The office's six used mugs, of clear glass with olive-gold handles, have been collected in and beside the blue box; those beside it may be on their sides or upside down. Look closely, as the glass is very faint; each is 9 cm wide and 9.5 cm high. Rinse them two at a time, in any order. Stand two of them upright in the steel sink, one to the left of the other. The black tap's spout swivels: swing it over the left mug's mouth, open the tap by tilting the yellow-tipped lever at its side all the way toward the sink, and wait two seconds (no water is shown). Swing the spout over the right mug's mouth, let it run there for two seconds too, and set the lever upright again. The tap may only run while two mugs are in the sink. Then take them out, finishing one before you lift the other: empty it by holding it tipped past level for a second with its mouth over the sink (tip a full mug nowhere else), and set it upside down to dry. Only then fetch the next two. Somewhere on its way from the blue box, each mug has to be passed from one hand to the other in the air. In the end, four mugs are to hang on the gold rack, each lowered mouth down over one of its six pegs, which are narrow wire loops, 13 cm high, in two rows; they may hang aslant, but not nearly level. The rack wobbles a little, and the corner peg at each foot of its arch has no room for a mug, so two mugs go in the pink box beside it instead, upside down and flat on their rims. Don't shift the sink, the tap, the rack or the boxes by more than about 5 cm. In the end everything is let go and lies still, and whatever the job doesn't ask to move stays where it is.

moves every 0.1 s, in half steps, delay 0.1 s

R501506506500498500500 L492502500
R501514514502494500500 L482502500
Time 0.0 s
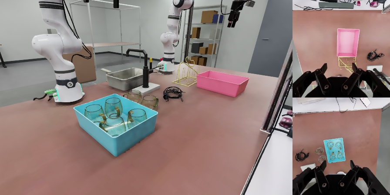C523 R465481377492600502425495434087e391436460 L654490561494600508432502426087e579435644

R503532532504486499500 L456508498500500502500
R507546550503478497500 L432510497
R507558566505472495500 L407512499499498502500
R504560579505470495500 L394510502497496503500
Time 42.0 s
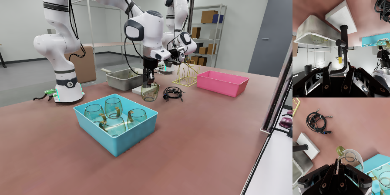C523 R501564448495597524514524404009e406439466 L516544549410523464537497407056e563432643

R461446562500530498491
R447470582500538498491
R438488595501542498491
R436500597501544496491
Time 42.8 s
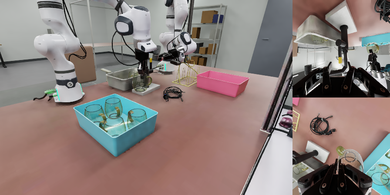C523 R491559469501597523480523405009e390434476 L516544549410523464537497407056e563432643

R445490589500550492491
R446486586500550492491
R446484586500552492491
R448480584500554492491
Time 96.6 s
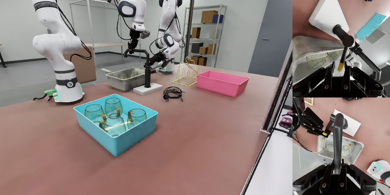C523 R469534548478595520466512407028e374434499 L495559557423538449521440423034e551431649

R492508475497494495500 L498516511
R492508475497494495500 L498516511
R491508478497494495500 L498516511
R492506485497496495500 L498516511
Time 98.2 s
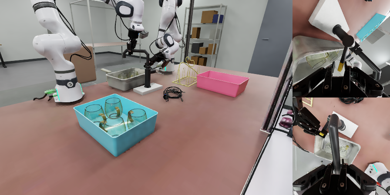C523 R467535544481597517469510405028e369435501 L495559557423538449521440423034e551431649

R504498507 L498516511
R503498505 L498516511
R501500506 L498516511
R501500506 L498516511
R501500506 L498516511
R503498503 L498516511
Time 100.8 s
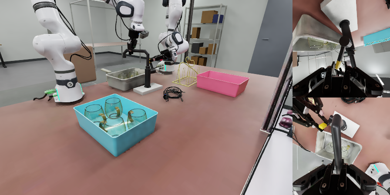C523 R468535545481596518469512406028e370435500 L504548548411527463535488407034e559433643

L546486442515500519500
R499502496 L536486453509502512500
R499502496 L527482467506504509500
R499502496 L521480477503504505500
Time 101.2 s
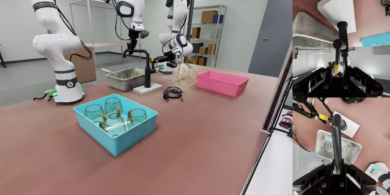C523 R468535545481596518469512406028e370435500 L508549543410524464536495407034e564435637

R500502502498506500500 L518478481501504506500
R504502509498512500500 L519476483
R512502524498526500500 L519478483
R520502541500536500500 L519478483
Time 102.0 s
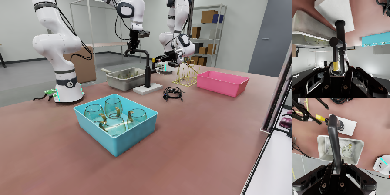C523 R471535551484597519447508416028e372435501 L511546541409522465535496406051e567436636

R552500566507558496500 L546482547
R556500563510558498500 L552478556
R559498558510556498500 L541480554
R561498551508556498500 L530480550
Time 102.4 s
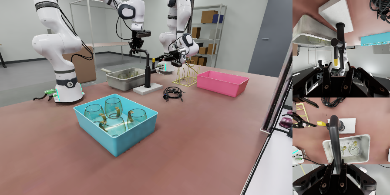C523 R478535560492597523423509437028e376435501 L520545544409520465535497406053e568435637

R562500547508556498500 L511484540
R565500542505554497500 L500488535
R563500534505552497500e568496449 L495492530
R549498526506538499500e552498459 L494494528
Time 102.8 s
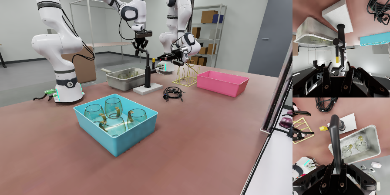C523 R486535565499597524410510458028e382435500 L522544545409520465536497407053e567434640

R549498524506538499500 L494494526
R552496519506540499500 L496494526
R557500515501544496500 L495494524
R554506512499540494500 L498492517
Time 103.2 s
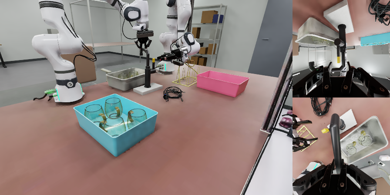C523 R493533568503596528402509480028e387436498 L522544548409521465535498406053e566433641

R551516507494536493500 L498494509
R548520503492532492500 L499496502
R546522502490528492500
R543522500490526494500 L497502495
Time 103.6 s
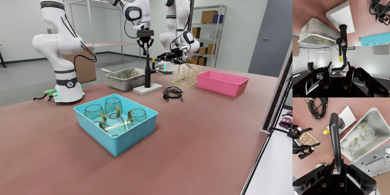C523 R497532569506596528401508493028e387437502 L522542549409523465535497406053e564432644

R541522501492524494500 L497504495
R539522499492524494500 L497504495
R537522500493522496500 L497504495
R531522499493518496500 L497504495
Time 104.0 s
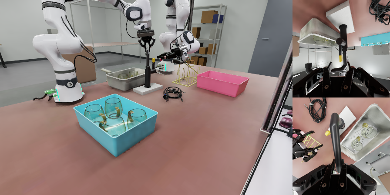C523 R501532569509596527400509503028e387438507 L522542549409523465535497406053e564432644

R526522498493514496500 L497504495
R520522497493510496500 L499504494
R518522498493508496500 L501504494
R516522498495506495500 L501504494
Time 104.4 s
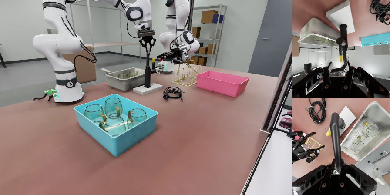C523 R502532570510596526401509506028e387439509 L521542550409523465535497406053e564432644

R516522496495506495528 L501502494
R513522495493504496528 L501502494
R513520493493502496528 L503500493
R509516494493500497515 L501500496
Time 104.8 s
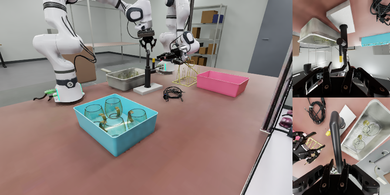C523 R503533570512596525401510509047e386440511 L521543549409522465535498406053e564433644

R503512495
R500504498
hold
R496496501
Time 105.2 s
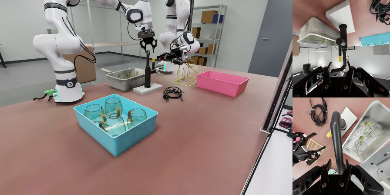C523 R504535569513597522401511509056e386442515 L521543549409522465535498406053e565433643

R496496501
R496496501
R494496501
R494496501
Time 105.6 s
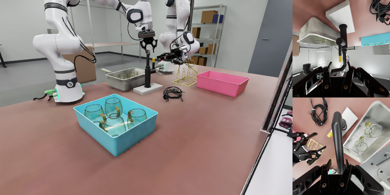C523 R505535569513597522401512509056e386442515 L521543549409522465535498406053e565433643

R492496502
R492496502
R492496502
R492498502
R492498502
R494500501
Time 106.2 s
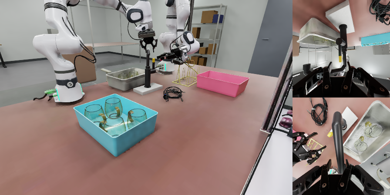C523 R505535569513596523401511509056e386442514 L521543549409522465535497406053e565433643

R494502499
R496504499
R498504499
R498504499
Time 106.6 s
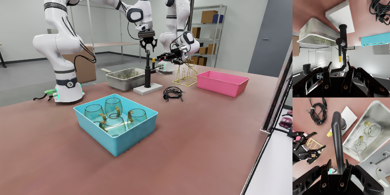C523 R504534569512596524401510508056e386441514 L521543549409522465535497406053e565433643

R498504499
R498504499
hold
hold
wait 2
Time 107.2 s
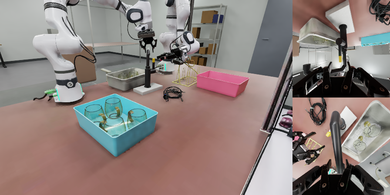C523 R504535569512596523401510508056e386441514 L521543549409522465535497406053e565433643

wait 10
R500490498
R497482497
R494456491
R487434489
R470424503500504508500
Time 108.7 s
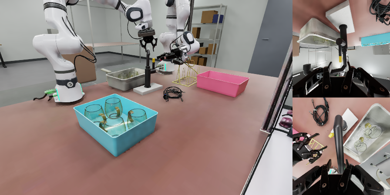C523 R505532568514597522401513507056e385440512 L521543549409522465535497406053e565433643

R453422519499506515500
R440436543496506519500
R436450558491508523500
R432474561489508521500e488518544
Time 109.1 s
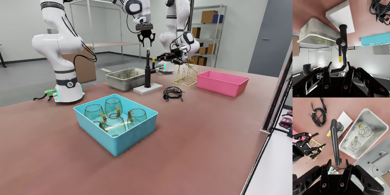C523 R498523570508597522401507508056e383438507 L521543549409522465535497406053e565433643

R432494559486508520500
R438526543485508516500
R442550532486508511500
R447568521487508507488
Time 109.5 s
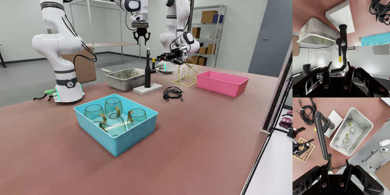C523 R487522578498598519400496508056e382438509 L521543549409522465535497406053e565433643

R449580512491508504488
R456588506494508501488
R461590501496508499500
R465590498498508500500
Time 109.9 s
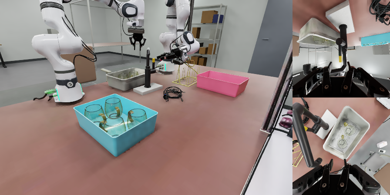C523 R478533579494599514401493508044e380439510 L521543549409522465535497406053e565433643

R467588498498508500500
R469586497497508503500e472522548
R470588497495508503500e474526557
R474588496493506506500
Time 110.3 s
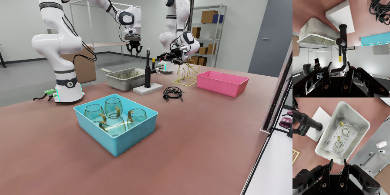C523 R469547578491599514401489511044e378439512 L521543549409522465535497406053e565433643

R483584496491506506500
R495572495491504506500
R503564493492504508500
R505556495492504510500
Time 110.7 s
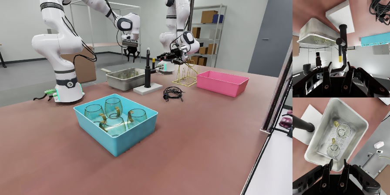C523 R465556577487599511402486513044e377441515 L521543549409522465535497406053e564433643

R503550495491504512500
R504542499493504512500
R507534504492504510500
R508528508494502508500
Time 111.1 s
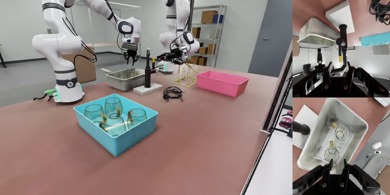C523 R463562575482598508403481515044e378443519 L521543549409522465535497406053e564433643

R509528510494502508500
R509528510494502510500
R508530508494502510500
R510528508496502507500
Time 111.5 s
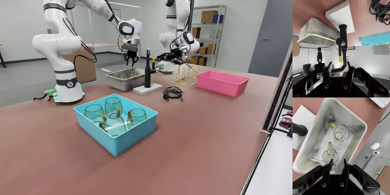C523 R462565575478597506404478516044e379445522 L521543549409522465535497406053e564433643

R512524509497502505500
R512518509
R513516511
R513514511
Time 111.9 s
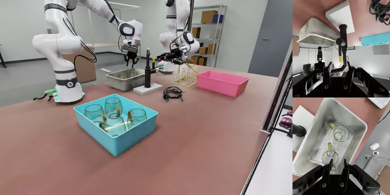C523 R462566574478597505404477517044e380447524 L521543549409522465535497406053e564433643

R511514512
R512514507
R511514502
R508512498
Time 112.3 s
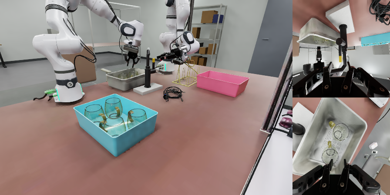C523 R463567576476597506405475517044e380448527 L521543549409522465535497406053e564433643

R503508497
hold
hold
R496494501
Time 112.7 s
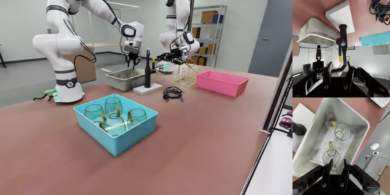C523 R464568576477597503404476517044e380450529 L521543549409522465535497406053e564433643

R496494501
R496494501
R496494501
R496494501
R496494501
R496494501
R496494501
R496496501
R496498499
R495500497
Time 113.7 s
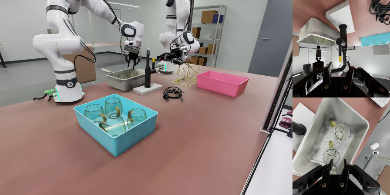C523 R464568576477597504404476517044e380450529 L521543549409522465535497406053e564433643

R495502497
R497502495
R497504495
R497502497
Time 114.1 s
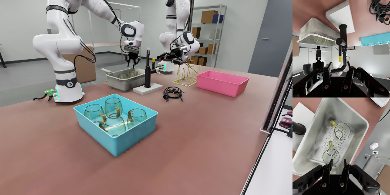C523 R463567576476597505405476517044e380450528 L521543549409522465535497406053e564433643

hold
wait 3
R500506498
R497514497
R495530495
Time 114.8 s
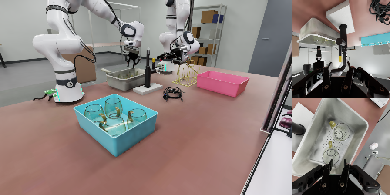C523 R463568576476597505405475517044e380449528 L521543549409522465535497406053e564433643

R492546494
R491558498
R492566502
R499562502
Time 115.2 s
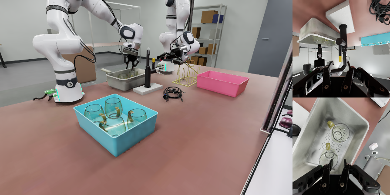C523 R460572575475597505405474517044e380450529 L521543549409522465535497406053e564433643

R506558501
R513554501
R516552500
R516546500
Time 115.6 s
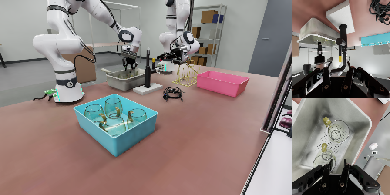C523 R457578575474596506405474517044e380451530 L521543549409522465535497406053e564433643

R518542500
R520534499
R520528499
R520524499
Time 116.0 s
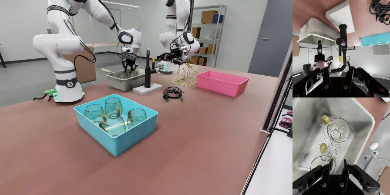C523 R457580575474597506405474517044e380452531 L521543549409522465535497406053e564433643

R520524499
R518522500
R515516501
R511508504498500499460
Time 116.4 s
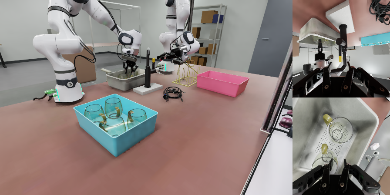C523 R458583574476597505405475517044e380453533 L521543549409522465535497406053e564433643

R508500506498500500460
R503494505500500500460
R499494504500500502473
R494494501500500502488
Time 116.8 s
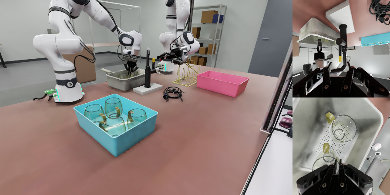C523 R460584575477597504404477517009e380455535 L521543549409522465535497406053e564433643

R494494499500500502491
R494494499500500502491
R494494499500500502491
R494494499
R496496499
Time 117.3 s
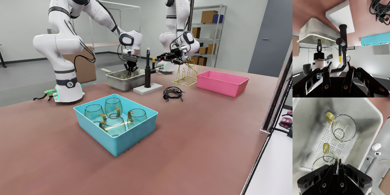C523 R460584575477597504404476517009e380455535 L521543549409522465535497406053e564433643

R496496499
R496496499
R498486499
R498476499
R498452499496500499491
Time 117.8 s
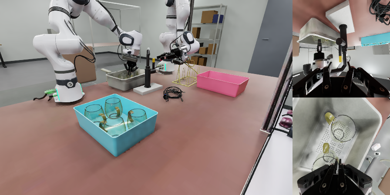C523 R460584575476597504405476517009e380455535 L521543549409522465535497406053e564433643

R498426500491498496491
R498406500475496491491e461482484
R499394502464494488491e454492494
R500402500456492486491
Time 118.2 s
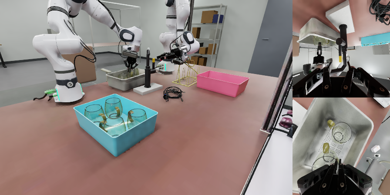C523 R460575574477597497404477516009e378454533 L521543549409522465535497406053e564433643

R507416496448490481491
R518436490446490478491 L496492501500506498500
R529450483441490477491 L492484502500510498500
R534458480440490473491 L478464503501524494500
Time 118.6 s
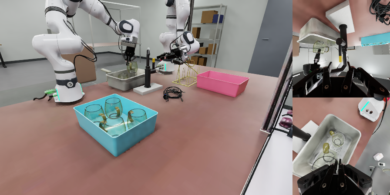C523 R457561574482594473402485515009e372455535 L521543549409522465535497406053e564432644

R538462479438488473491 L469444507499538488500
R539464481438488471491 L462426513498548484500
R537462483438486471491 L460418513498554482500
R538462485438486471491 L459418518500554482500
